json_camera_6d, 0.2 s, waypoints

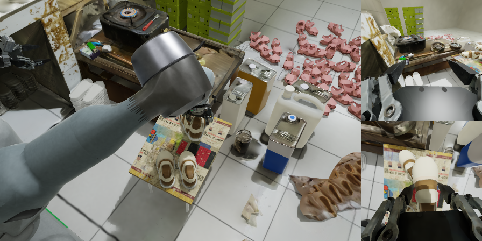R 67 7 1036, 9 40 91, 96 21 -18, 63. L -516 -257 1042, 72 -31 61, 65 60 -46, 101. Camera 927, 0 -63 -78
{"right": {"position": [0.067, 0.007, 1.036], "rotation": [0.259, -0.895, 0.363, 0.962, 0.206, -0.179], "gripper": 0.063}, "left": {"position": [-0.516, -0.257, 1.042], "rotation": [0.228, -0.733, -0.641, 0.651, 0.604, -0.459], "gripper": 0.101}}

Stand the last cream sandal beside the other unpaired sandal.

{"right": {"position": [0.021, 0.001, 1.003], "rotation": [0.121, -0.916, 0.382, 0.992, 0.097, -0.083], "gripper": 0.041}, "left": {"position": [-0.516, -0.257, 1.042], "rotation": [0.228, -0.733, -0.641, 0.651, 0.604, -0.459], "gripper": 0.101}}
